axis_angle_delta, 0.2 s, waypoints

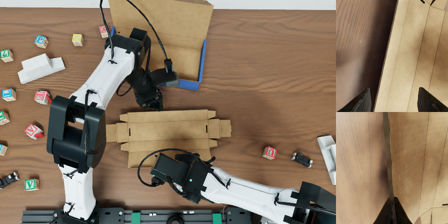R 155 -32 54, 34 0 -94, 94 4 34, 2. L 337 53 108, -25 -44 -86, -89 -25 38, 45. Camera 40 41 903, 32 -2 -95, 0 -100 2

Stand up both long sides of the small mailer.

right position: -1.9 0.0 -2.7; rotation: -0.08 1.00 0.05 1.3; gripper: 0.0
left position: -0.6 -4.8 -1.6; rotation: -0.62 0.00 -0.78 14.5; gripper: 4.4
